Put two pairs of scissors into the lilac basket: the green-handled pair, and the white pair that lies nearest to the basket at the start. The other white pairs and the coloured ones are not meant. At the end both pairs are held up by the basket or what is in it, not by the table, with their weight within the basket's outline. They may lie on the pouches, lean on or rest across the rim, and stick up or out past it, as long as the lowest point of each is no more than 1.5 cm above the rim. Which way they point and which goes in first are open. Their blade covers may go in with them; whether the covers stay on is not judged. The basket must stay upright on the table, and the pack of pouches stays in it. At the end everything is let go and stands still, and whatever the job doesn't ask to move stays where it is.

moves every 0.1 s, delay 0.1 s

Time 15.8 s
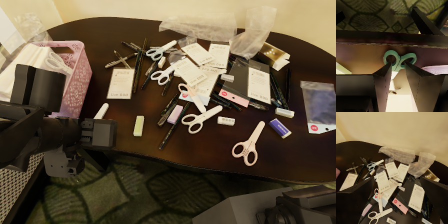C556 R534536340488566574599500516085 L447602307505585552401499510022

L501500500500500500478
L500501500500500500491
L500501500500500500492
L500501499500500500492
L500500499500500500492
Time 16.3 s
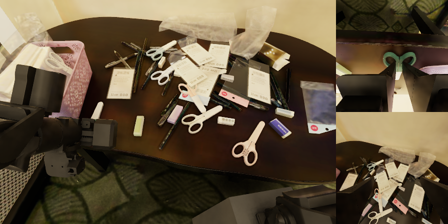C556 R534536340488566574599500516085 L447602307505585553401499510009

L500495499
L500489500
L500484501
L500483502
L500486501
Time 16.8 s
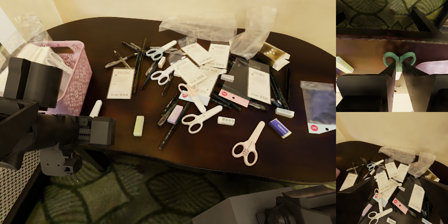C556 R534536340488566574599500516085 L447597307504586552401499510009

L501491501
L500496501
L500498501
hold
hold
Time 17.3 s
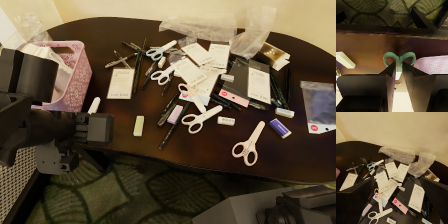C556 R534536340488566574599500516085 L447596307504586552401499510009

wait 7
L500495502500498499492
L500481507501493496492
L500464511501487494492
L500455511501484492492
L499457508501485493492
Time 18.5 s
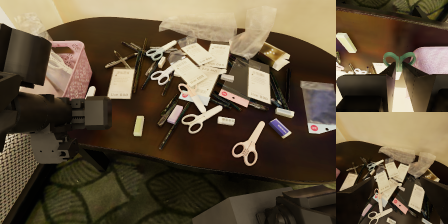C556 R534536340488566574599500516085 L447586310503584553400505499009

L499470504501490495492
L500487501501496498492
L500498500
hold
hold
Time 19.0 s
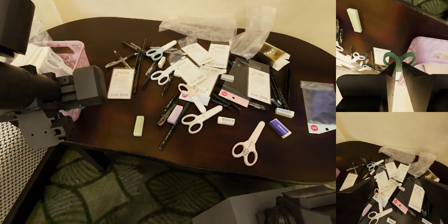C556 R534536340488566574599500516085 L447576312502584555401511487009

hold
L497496503497495498492
L495491507495491496492
L495491507495490496492
L495492506493488495492
L494492505491485494492
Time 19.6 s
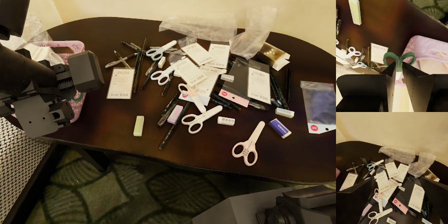C556 R534536340488566574599500516085 L445573314499587550404513475009

L493492505489484493492
L494495505489484494492
L495497504488485494492
L495498504488485494492
L494499504488485494492
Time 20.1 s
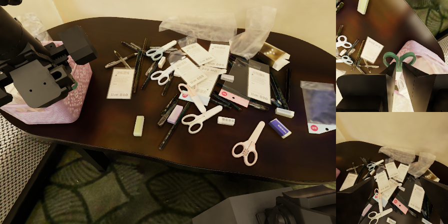C556 R534536340488566574599500516085 L442570316496595532416514448009

L495500504489485494492
L495500504489484493492
L495501504488484493492
L495501505489484493492
L495502505489484493492
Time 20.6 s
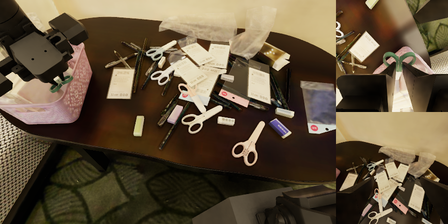C556 R534536340488566574599500516085 L439570319501600510437508423009

L495503505490484493492
L494503505491484492492
L494504505491484492492
L495504506492484491492
L495505506493484490492
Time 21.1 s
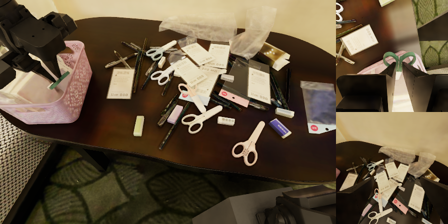C556 R534536340488566574599500516085 L437572321512599496459502409009

L495506507494483489492
L494508508495483488492
L495509509497483488492
L497505506499490493492
L498507506500493495492
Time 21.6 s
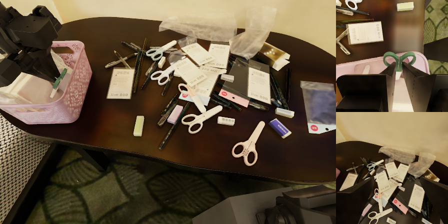C556 R534536340488566574599500516085 L434575325531595494486499401009

L500509508501492494492
L499512509501490492492
L499508507501493495492
L500505503500496497492
L501503503
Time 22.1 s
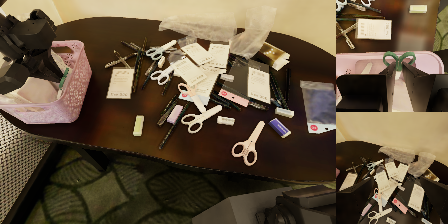C556 R534536340488566574599500516085 L434579329540592500499501400009

L501501502500499499514
L500500501500499499514
L499498500500499500513
L499497500
L499492500
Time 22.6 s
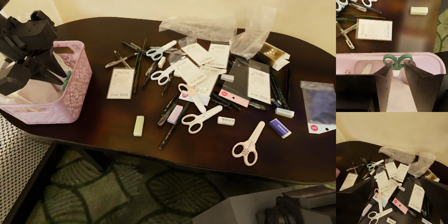C556 R534536340488566574599500516085 L434580329541591500500500400021

L498487500
L498490500
L497490500501500500540
L497488499502501500540
L497485500502500500540
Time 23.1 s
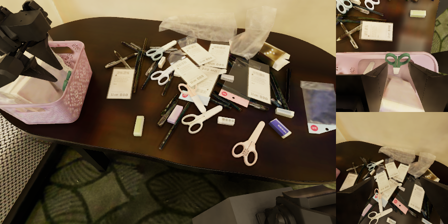C556 R534536340488566574599500516085 L433574329540591502501502400057

L497485499502500500529
L498486500502500500516
L497485500502500500500
L497485500502500500500
L497485500
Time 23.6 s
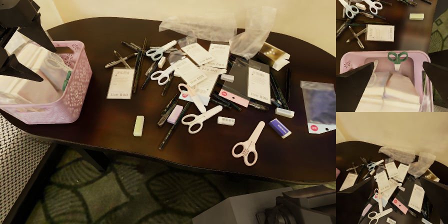C556 R534536340488566574599500516085 L431567329540591505501505400086

L498490500502500500500
L498491500503500500500
L499491500503500500500
L499493500
L500498500
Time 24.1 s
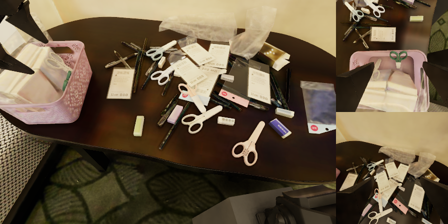C556 R534536340488566574599500516085 L430562329540591508501508400086

hold
hold
hold
hold
hold
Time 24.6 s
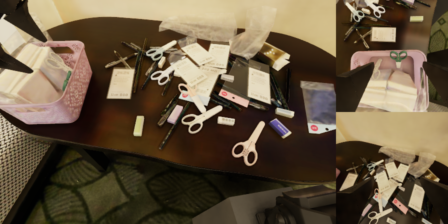C556 R534536340488566574599500516085 L430562329540591508501509400086

hold
hold
hold
hold
hold
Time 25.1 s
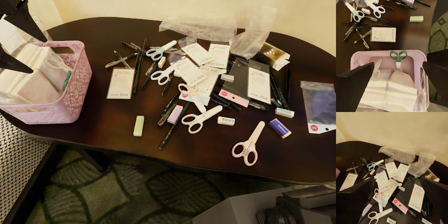C556 R534536340488566574599500516085 L430562329540591508501509400086

hold
hold
hold
hold
hold
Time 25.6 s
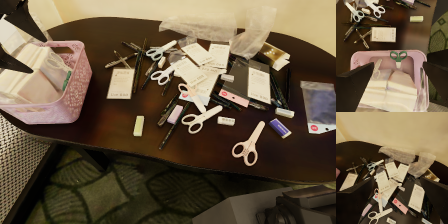C556 R534536340488566574599500516085 L430562329540591508501509400086

done
